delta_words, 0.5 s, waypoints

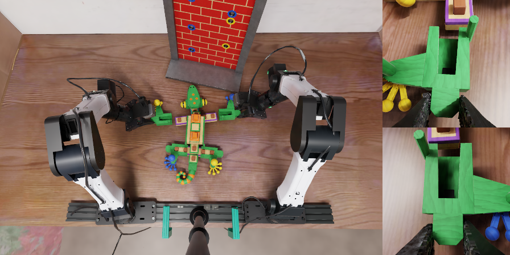R 176 837 359, -63 77 -6, -11 -1 99, 22. L -161 830 332, 69 72 11, 12 4 -99, 22. Camera 873, -1 94 34, 100 1 0

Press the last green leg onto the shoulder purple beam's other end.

R left 1 down 3 tipaway 0 close 11 L right 7 down 10 near 11 tipnear 2 tipright 2 close 10
